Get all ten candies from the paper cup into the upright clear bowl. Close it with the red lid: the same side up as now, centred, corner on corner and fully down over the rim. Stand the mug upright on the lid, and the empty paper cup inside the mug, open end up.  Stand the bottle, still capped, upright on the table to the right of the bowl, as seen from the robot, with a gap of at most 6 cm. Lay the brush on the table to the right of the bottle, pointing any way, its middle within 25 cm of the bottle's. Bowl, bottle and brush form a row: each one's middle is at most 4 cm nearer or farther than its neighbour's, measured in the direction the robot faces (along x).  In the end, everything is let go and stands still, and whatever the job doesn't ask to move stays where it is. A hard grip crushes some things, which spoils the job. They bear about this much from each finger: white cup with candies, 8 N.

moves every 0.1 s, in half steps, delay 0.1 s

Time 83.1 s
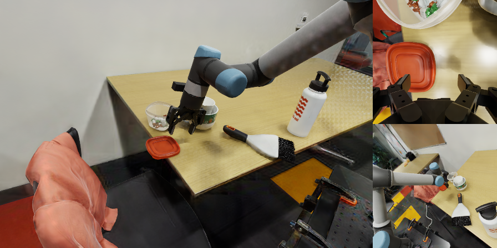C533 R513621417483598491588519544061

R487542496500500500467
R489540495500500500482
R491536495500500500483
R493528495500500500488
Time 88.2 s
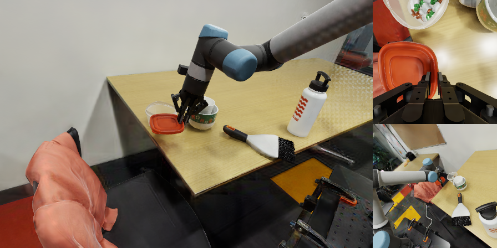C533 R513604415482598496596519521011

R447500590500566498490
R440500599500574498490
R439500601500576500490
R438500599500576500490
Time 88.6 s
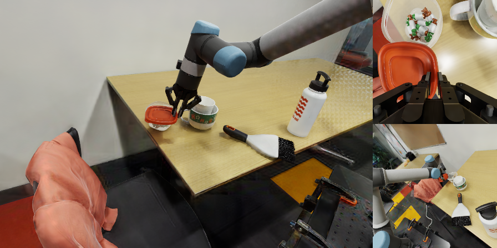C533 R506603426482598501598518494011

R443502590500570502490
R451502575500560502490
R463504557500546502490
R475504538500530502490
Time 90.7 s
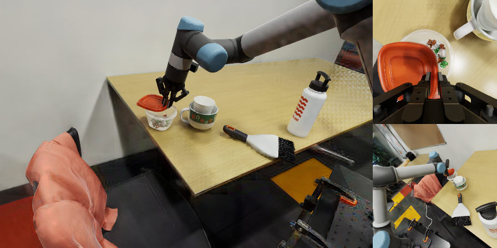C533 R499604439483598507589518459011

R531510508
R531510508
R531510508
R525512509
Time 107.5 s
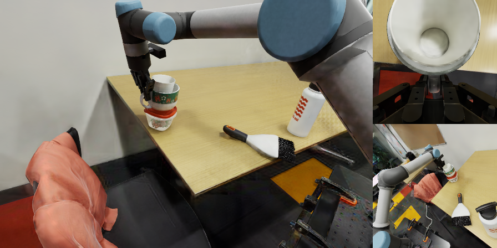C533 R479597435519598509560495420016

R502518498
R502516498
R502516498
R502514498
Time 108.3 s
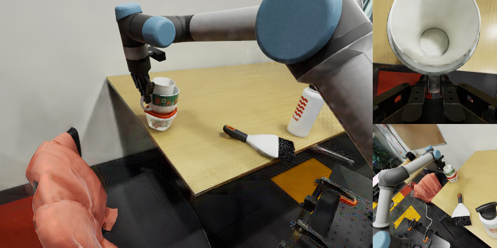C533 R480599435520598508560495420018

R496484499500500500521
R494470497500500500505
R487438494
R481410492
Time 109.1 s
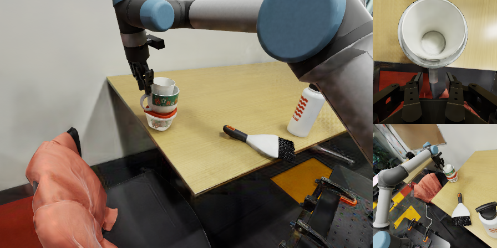C533 R479586435520598507558494419045

R518426502503512506506
R514448502503508504500
R508466501503504504500
R504478499
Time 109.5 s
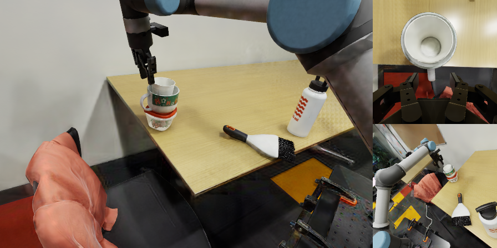C533 R480578435519598507554496416051

R502484500
R502486500
R502488500
R500490500
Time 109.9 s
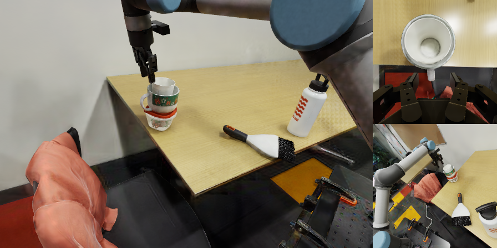C533 R481577435519598508554496416051

R500494500
hold
hold
hold
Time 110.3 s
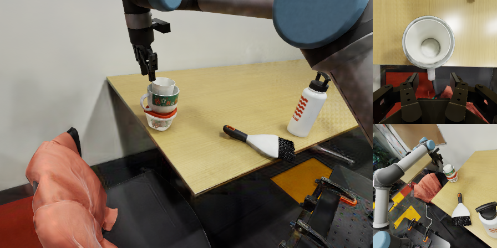C533 R481576435518598508554497416051

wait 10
R511500511500506500500
R543492537501518504500
R593478577503538508500
R657462619506560513500
R726446656511586519500
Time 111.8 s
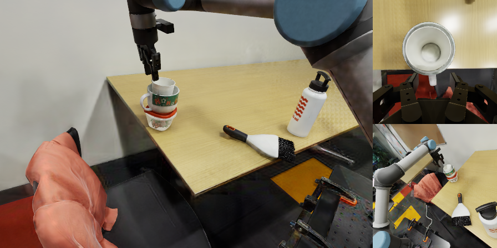C533 R487575440518598507546498411051

R694450630510572517500
R746442641513590521500
R689454600510568515500
R750446611513588519500
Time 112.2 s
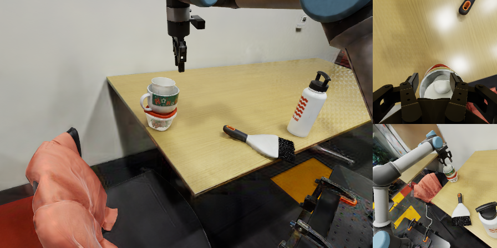C533 R514570458512599506514504401051

R694456580510568515500
R765448586513590519500
R708458562510570515500
R776450561513594521500
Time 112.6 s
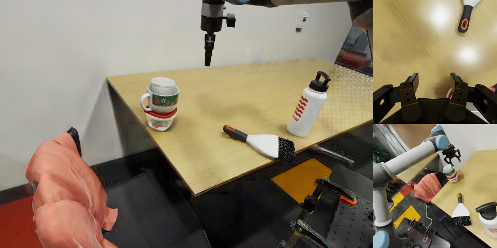C533 R541565469508599507481508402051

R715460541510572517500
R780454532515596520500
R716464520512574517500
R775460505515594520500
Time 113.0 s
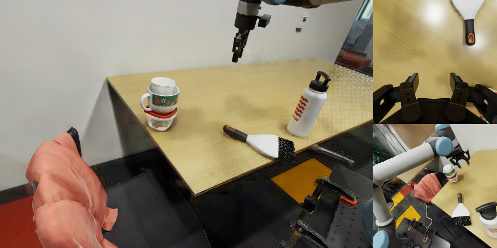C533 R571561475503600509448510415051

R709468497512572515500
R757466479514590518500
R785466457517604520500
R732472458514586518500
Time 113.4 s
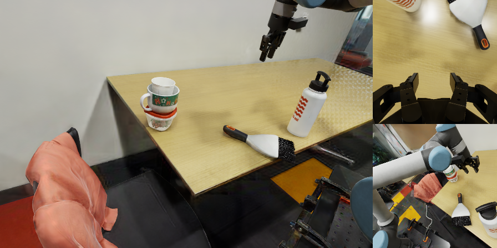C533 R600557474500599514421509439051

R744474438516594518500
R734478425516592518500
R723482416516590518500
R695484416516582516500
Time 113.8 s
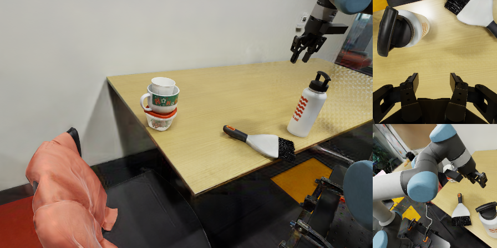C533 R630555467500598520403505474051

R646488431514564512500
R595492451509542509500
R554494469507524505500
R528494482504512503500
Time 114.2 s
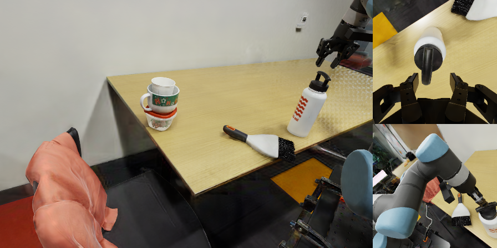C533 R647554460500597525400501499051

R513494490502506502500
R505494493
R501496496
R499496496
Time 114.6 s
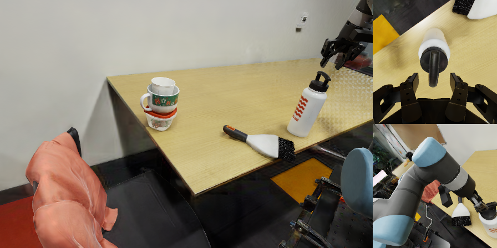C533 R648554459500597526400500501051

hold
hold
hold
hold
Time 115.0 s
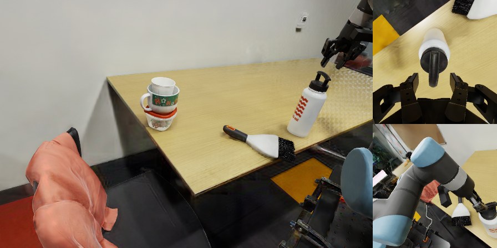C533 R648553458500597526400500502051

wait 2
R501506504
R501510506
R501520510
R500530512500502500500
R500538512
R500542512
R499536510
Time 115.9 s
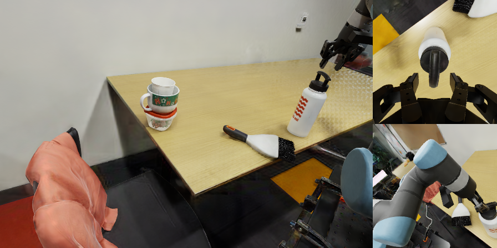C533 R648556460501596526400500502051

R499536508
R499534508
R499530506
R499530506
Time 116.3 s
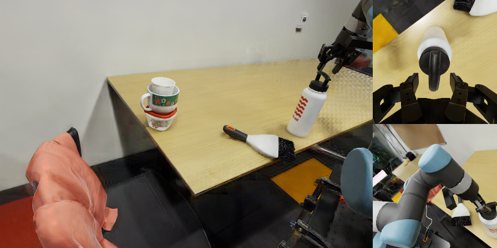C533 R649560461501596527400500503051

R499528506
R499526504
R499522504
R498518502
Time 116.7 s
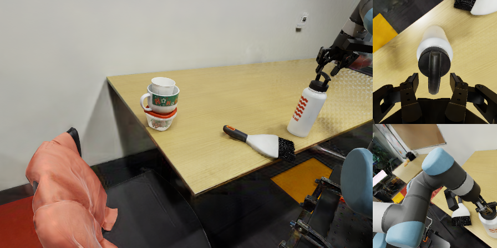C533 R649562461501596527400500503051

R498514502
R498510500
R500508500
R500508500
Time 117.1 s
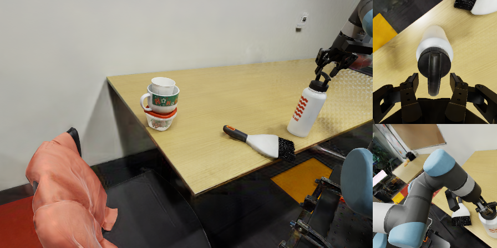C533 R648563462501596526400500503051

R500506500
R500506500498500500460
R500506500498500500460
R500504500500500500460
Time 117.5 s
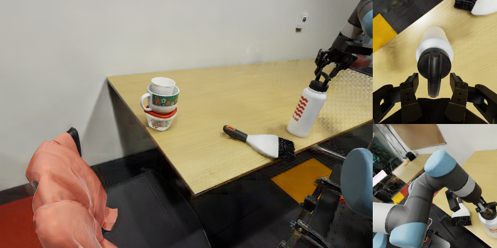C533 R648564462501597526400500503051

hold
R500492500500500500460
R500486500500500500473
R500474500500500500480
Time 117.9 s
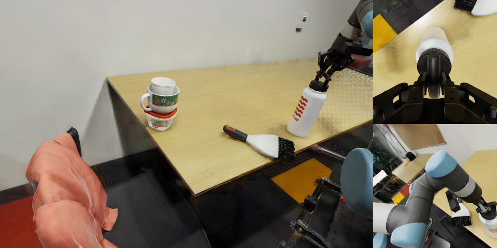C533 R648564462501597526400500503020

R500460500500500500480
R500454502502500500480
R500454502
R500462502
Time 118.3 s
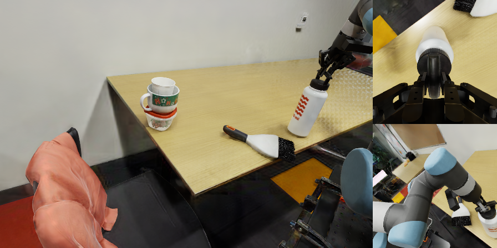C533 R648562461500597525400500503020

R500470502
R500476502
R501480504
R501484504
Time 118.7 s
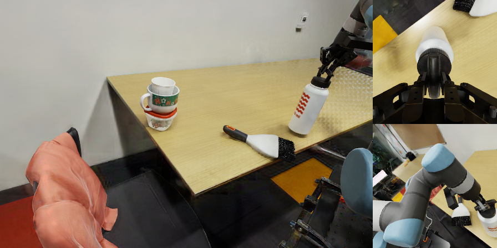C533 R648559461500597525400500503020

R500488502
R500494502
hold
hold
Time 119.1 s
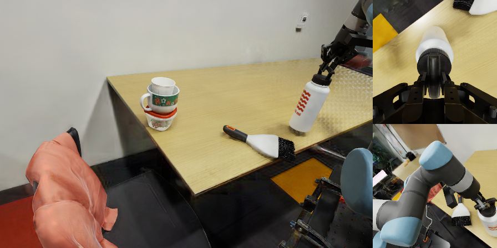C533 R648557462501597526400500503020

hold
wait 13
R483498508500496500490
R438494534500486500490
R366490570500472500490
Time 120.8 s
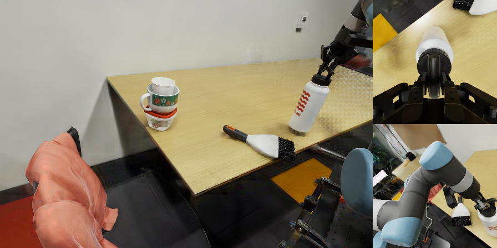C533 R647558462500597526400500502020

R275484602500456500490
R298486589500460500490
R224486596500448500490
R283490569500460500490
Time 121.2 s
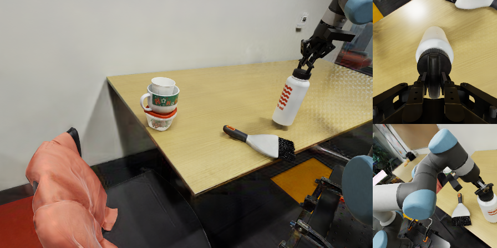C533 R625557473496597526401500486020

R204492569500448500490
R266494547500460500490
R184496537500448500490
R253498522500458500490
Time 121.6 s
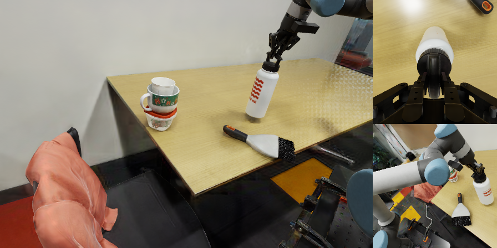C533 R594556481492597524405500468020

R179502501500448500490
R251502494500460500490
R194506471500452500490
R266504472500462500490
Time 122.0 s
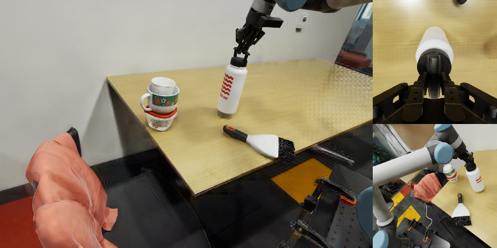C533 R560557482487597522413500451020

R233506450500458500490
R301504457500468500490
R293506446500468500490
R328506450500472500490
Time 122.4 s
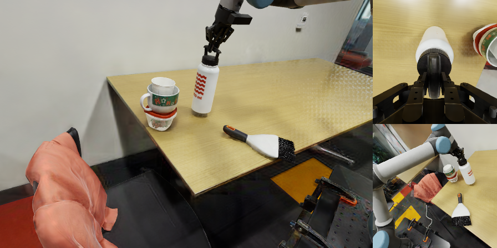C533 R532558477484597520422500438020

R374504462500480500490
R418502472500486500490
R454500484500492500490
R477498493
